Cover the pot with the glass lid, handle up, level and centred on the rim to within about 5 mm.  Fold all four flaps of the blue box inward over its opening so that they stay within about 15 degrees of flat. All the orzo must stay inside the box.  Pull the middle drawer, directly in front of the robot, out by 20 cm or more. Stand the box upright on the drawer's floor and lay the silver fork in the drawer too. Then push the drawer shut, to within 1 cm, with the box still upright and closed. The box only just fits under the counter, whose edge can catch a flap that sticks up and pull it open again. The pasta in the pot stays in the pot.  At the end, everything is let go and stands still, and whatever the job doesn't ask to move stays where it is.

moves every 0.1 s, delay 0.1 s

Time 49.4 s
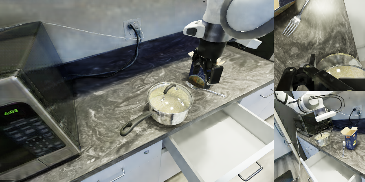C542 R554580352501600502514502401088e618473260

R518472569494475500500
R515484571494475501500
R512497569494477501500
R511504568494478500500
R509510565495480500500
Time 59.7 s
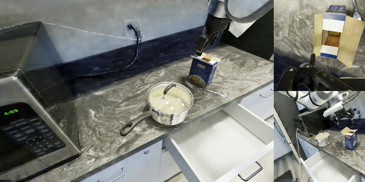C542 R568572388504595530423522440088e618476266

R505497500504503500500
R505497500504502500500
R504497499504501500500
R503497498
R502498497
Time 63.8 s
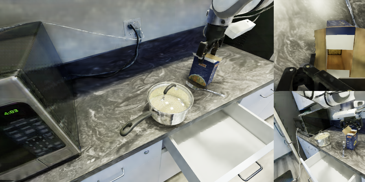C542 R575587390500600501418500443088e617488281

R494499497496498503500
R495499497496498503500
R496499498496498503500
R498499500498499502500
hold
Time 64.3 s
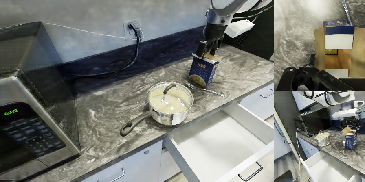C542 R573587390497600498419496441088e617489282

hold
hold
hold
hold
hold
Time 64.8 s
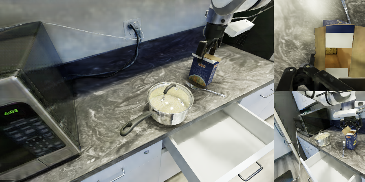C542 R573587390496600498419496441088e617489282

hold
R501499499500500500462
R501498499500500500462
R501498499500500500465
R501497499500500500475
R501497499501500498484
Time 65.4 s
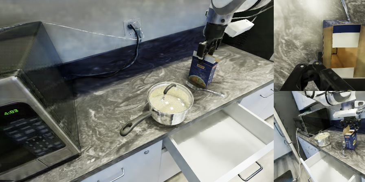C542 R573587390496600498419496441053e617489282

R501497499502500497494
R502496499506500492500
R502495499509500487500
R502493499512501484500
R501492498513502484500
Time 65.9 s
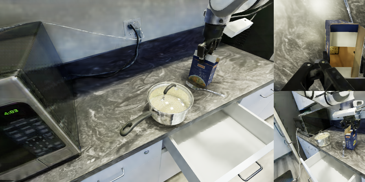C542 R573586390505600502420505440050e615489281

R502492498513502486500
R504493498512502488500
R507495499509501492500
R507496499507501495500
R508496499506501497500
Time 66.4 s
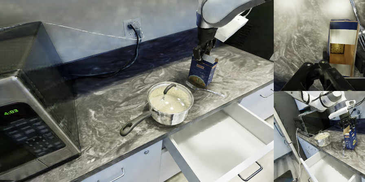C542 R571585390518598510422521441050e611488279

R508496499505502498500
R506497499505501498500
R505497498504501499500
R503498496503501499500
R502499496
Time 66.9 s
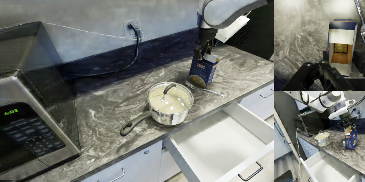C542 R573584390520597514422524442050e611487278

R502500497
hold
hold
hold
R499501502
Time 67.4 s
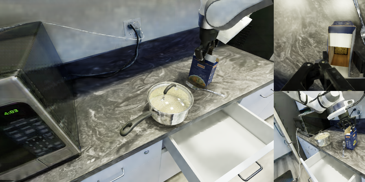C542 R574584389520597514422525443050e612486276

R499500502
R499500502
R499500502
R499500502
R499500502
R499500502
R496499500500500500478
R494498499501500499478
R493498498501500499481
R493499496500500499491
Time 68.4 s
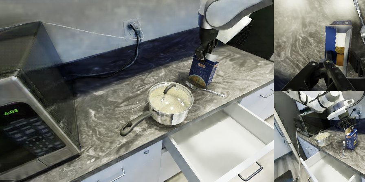C542 R573584389520597515422525443028e611486276

R495500497
R498501498
R500502499
R500504499
R500504499
R500504499
R500503499
R500503499
R500503499
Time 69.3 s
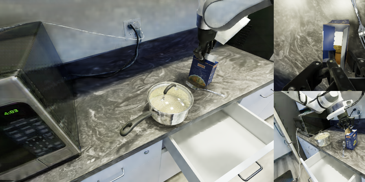C542 R572584389520597515422525443028e611486276

R500502499
hold
hold
hold
R500497500500500500534
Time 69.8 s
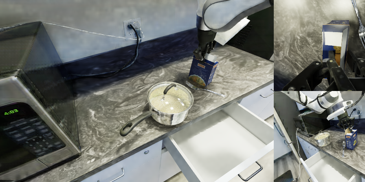C542 R572585389521597515422526443030e611486276

R500493500500500500534
R502493501497500504531
R502493501494500508522
R503494501489500515513
R505495502484499521500
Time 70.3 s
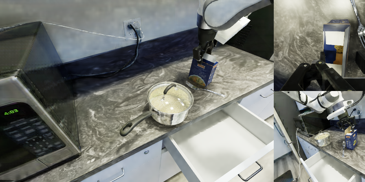C542 R572584389514599510419517443062e613487278

R504497502481498526500
R501498503479498529500
R497501504480497529500
R494503505482497528500
R492503505487497521500
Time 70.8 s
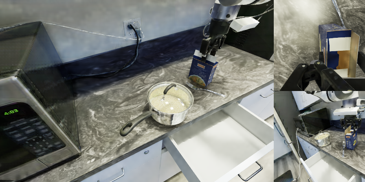C542 R575584388485598488419480445062e620489283

R491501505491497516500
R490498504495497510500
R489495503498497507500
R491493502499497506500
R494493502499497505500
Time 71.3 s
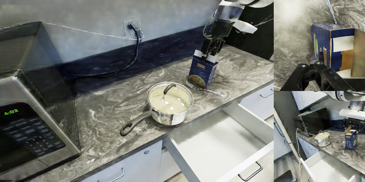C542 R573586389475595481422469446062e623494289

R496493502499497505500
R498495502500498504500
R500498502
hold
hold
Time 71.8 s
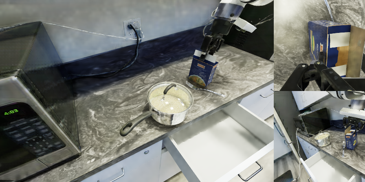C542 R573585389471594480424465445062e624495289

hold
hold
hold
hold
hold
R502498502500500499466
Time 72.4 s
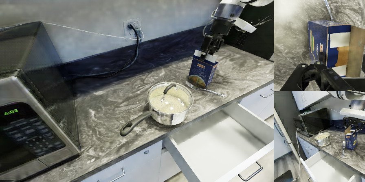C542 R572585389471594480425465445061e624495289

R504497503500500499466
R507496505500500499469
R510497506500500499479
R510499506500500499488
R508500505
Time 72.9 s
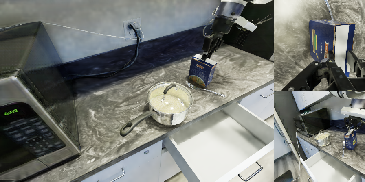C542 R574583390471594480424465445028e624495290

R506502503
R504503502
R503504501
R503505501
R503504501
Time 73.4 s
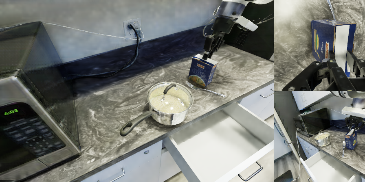C542 R574584391471593480424464445028e625496290

R503503501
R503502502
R503502502
R503502502
R503502501
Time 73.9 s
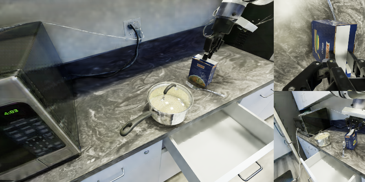C542 R574584391471593480425464445028e625496290

R503501501
R502501501
hold
hold
hold
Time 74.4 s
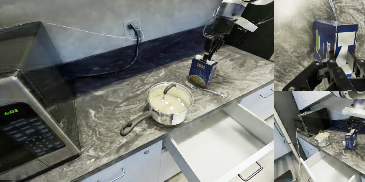C542 R575585391471594480424465445028e624496290

hold
R499496499500500499540
R498492498501500498540
R496490497504500494538
R495489495508501489528
R494493493511502485519
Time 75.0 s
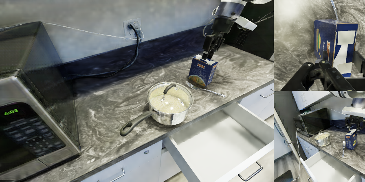C542 R575584392478596483424472441063e622495289

R493496492514503483510
R496503490514503483500
R500508490513503485500
R503514491509503490500
R506518492507503494500
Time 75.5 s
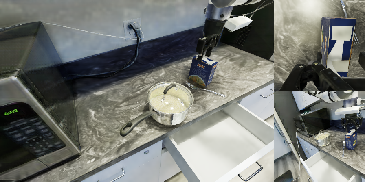C542 R571585392497600496421495439068e617492285

R507518493504504497500
R507516494503504499500
R504509494502503500500
R501504495503503501500
R500501496503503501500
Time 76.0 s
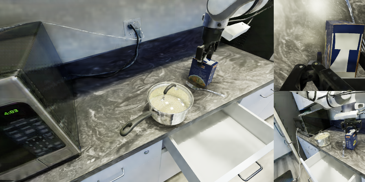C542 R573591391500600498421499439068e616491284

R499500496502503501500
R500499495502503501500
R500499495502503501500
R500499494
R501499494
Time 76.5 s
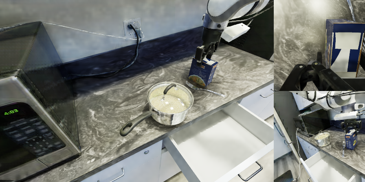C542 R573591391499600500419499441068e616490283

R500499495
R500499497
hold
hold
R498501501
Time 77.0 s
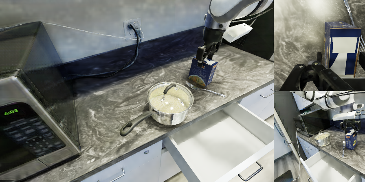C542 R574591389499600500419500441068e616489282

R498501501
R498501501
R499501501
R499501502
R500501502
R500501502
R500501502
R500502502500501500460
R501503503500503500460
R501503503500502500460
R501502503500502500460
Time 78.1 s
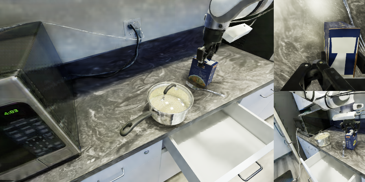C542 R573591389499600500418499443046e616489282

R501502502500501500460
R501502502500501500460
R501492502500500500460
R501482502500500500460
R500470499
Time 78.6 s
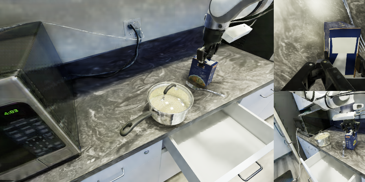C542 R573590390499600500418500443045e616488282

R501460493
R501463478498501499490
R501470466498502499490
R500481445498503499490
R501490426497503499490
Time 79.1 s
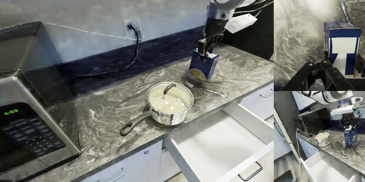C542 R572581387498600502417500445045e618484276

R501496412498504499490
R501499405499504499490
R502501401500505500490
R504503401501505500490
R505504402501505500490
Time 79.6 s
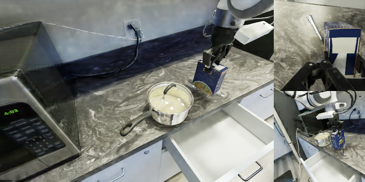C542 R568583355500600499414499449045e622472258

R506505403501505501490
R505506406501505501490
R504506407501505501490
R504510417501505502490
R504515428501505502490
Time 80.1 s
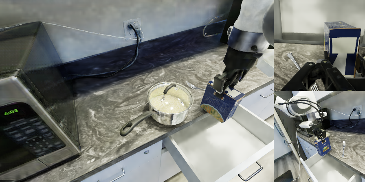C542 R567587327501600499412501453045e626466242

R505529447501504502490
R504541462501503502490
R503557477500502502490
R502568487
R500576494
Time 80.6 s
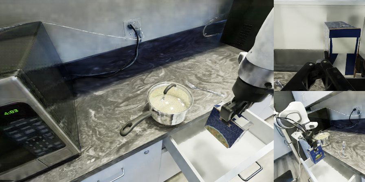C542 R568603313500600501410500456045e625466240

R499581498
R499572500
R500562502
R501545505
R500531507
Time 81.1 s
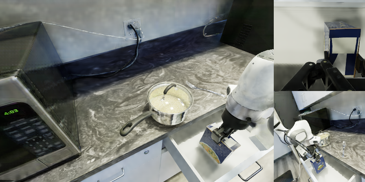C542 R568628310499600499410499456045e617472257

R499522508
R498517507
R498511506
R499506505
R499502505
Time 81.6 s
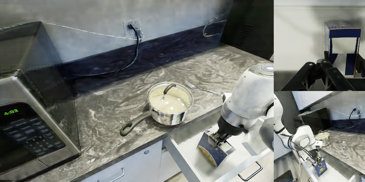C542 R568635311499600499410498456045e613476264

R500501505
R501501505
R501501505
R501501504
R500501502
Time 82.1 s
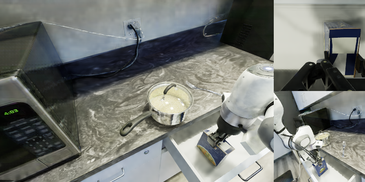C542 R568635312499600500410499456045e613477264

hold
hold
hold
hold
R501501500500500500522
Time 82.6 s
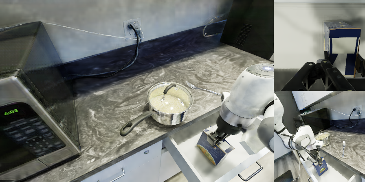C542 R568635312499600500410499456045e613477264

R501501500500500500522
R501501500500500500522
R500500500500500500515
R499489500500500500506
R499477500
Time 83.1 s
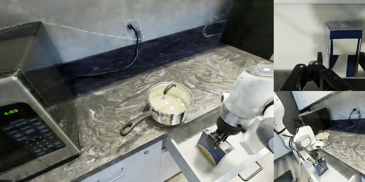C542 R568636313500600500410499456067e613477264

R500462500
R501448499
R503445507499496500500
R506448515499492500500
R509455532499487500500
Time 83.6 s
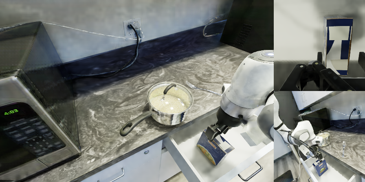C542 R567623317499600501411500455067e617473259

R510461545499483500500
R510465559498479500500
R508468567497476500500
R506473573497474500500
R504480577496474500500
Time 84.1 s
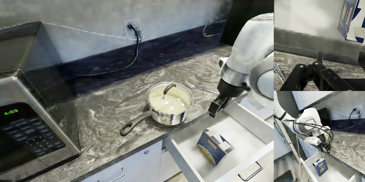C542 R571609339500600503424502435067e621473259

R502488576496475501500
R501494575496475501500
R500500563496479501500
R498504551496482501500
R497513534496487501500
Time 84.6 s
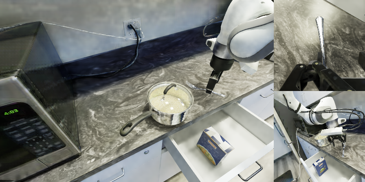C542 R574606365500600502443502418067e620479271

R496521521497490500500
R497524510497493500500
R497525504498495500500
R498515503499496501500
R497506503500496502500
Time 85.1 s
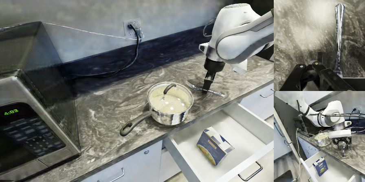C542 R574615370501600499448500415067e619486279

R497499503500497502500
R498495503500497502500
R498495502500497502500
R498495501500497502500
R499496500
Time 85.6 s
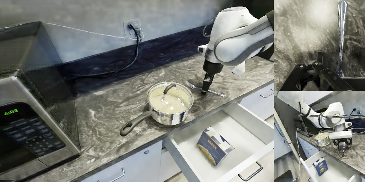C542 R573616371501600500449500414067e619487281

R499497499
R498498498
R498498498
R498498498
R499498498
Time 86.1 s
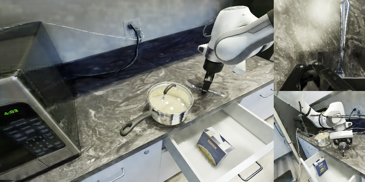C542 R573615371500600499450499413067e619487281

R499498498
R500498499
hold
hold
hold
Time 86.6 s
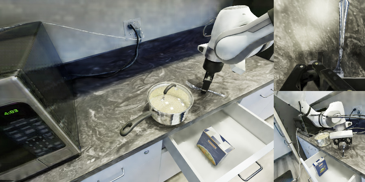C542 R573615371499600499450499413067e619487281

R501500498
R501501498
R501501498
R501501498500501499460
R501501499500501499460
R501500499500501499460
R501500500500501500460
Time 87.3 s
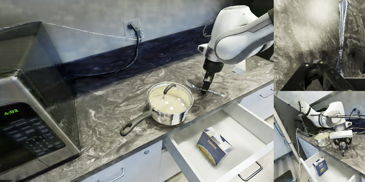C542 R573615371499600499450499413045e619487281

R501500500500501500460
R501500500500501500465
R501500500500501500475
R501500500500501500484
R501500500500501500494
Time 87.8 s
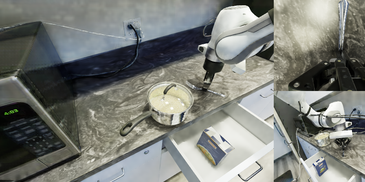C542 R573615371499600499450499413006e619487280

R501500500500501500494
R501500500500500500494
hold
R502493499
R503486497
R510484486500496500494
R516484475500494499494
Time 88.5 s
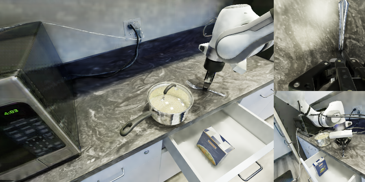C542 R574613370499600500449499414006e620484278

R529485455500489499494
R538485440500485500494
R545486427500481501494
R550487420501480501494
R549493421502479501494
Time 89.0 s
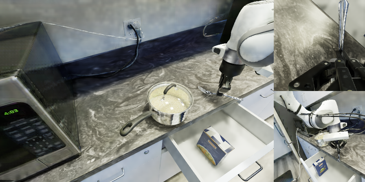C542 R587610351500600497462498407006e625475266

R547499424502479501494
R536513440502480501494
R526524456503481501494
R513544476503483501494
R504561490502485501494
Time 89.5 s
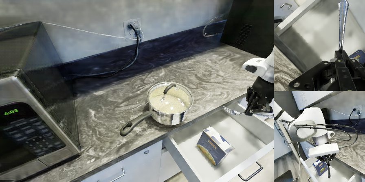C542 R601616328500600498482498402006e629470255

R499576501501488501494
R496588507500491501494
R495589510500495501494
R492585512500497501494
R490568514
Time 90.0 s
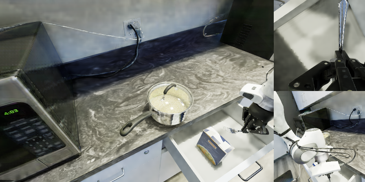C542 R604642324500600499490499400006e627479272

R489553515
R490540516501497500494
R491532515501497499494
R492522514502497499494
R492515512
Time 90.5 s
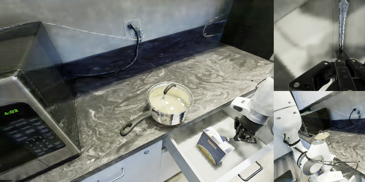C542 R603656325500600498491498400006e622490285

R492510511
R493508510
R494507510
R494507509
R495507507
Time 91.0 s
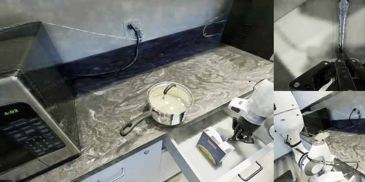C542 R602657326500600499492499400006e621492286

R496506505
R498504503
R499501501
hold
R501498499
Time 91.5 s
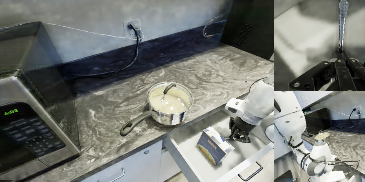C542 R601659328500600500493500400006e620494287

R501498499
R501498499
R500498499
R500498499
R500498499
R500498499
R500498499
R500498499500500501540
R500497499500500501540
R500488499499500500540
R500480498499500500540
